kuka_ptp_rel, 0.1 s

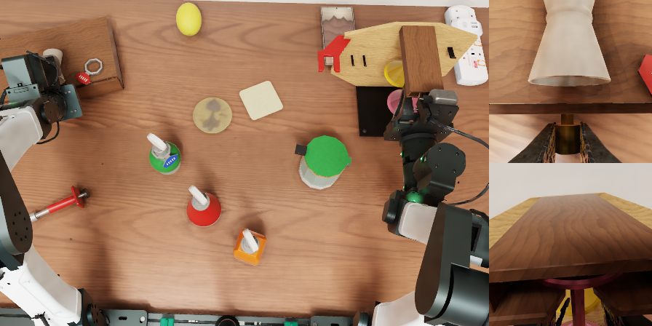R joints -15 100 28 73 -14 1, 433 -329 181, 100 -3 0, -3 -100 0, 30. L joints 14 112 67 -9 0 -2, 459 376 46, 55 16 -82, 28 -96 0, 18. Camera 47 -26 869, 32 1 -95, 3 -100 0

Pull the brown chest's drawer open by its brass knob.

R: PTP_REL {A1 -0.01, A2 -0.02, A3 -0.01, A4 0.00, A5 0.05, A6 -0.15}
R: GRIP(29.8)
L: PTP_REL {A1 -0.25, A2 -1.73, A3 -1.95, A4 0.39, A5 -0.10, A6 -0.01}
L: GRIP(0.0)
